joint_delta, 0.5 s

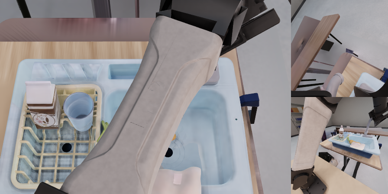R joints -25 124 126 -41 0 41, 538 -216 202, 71 -32 -62, -68 -52 -51, 74. Camera 98 -117 686, 51 0 -86, 0 -100 0

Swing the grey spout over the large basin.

R468529565410461545500
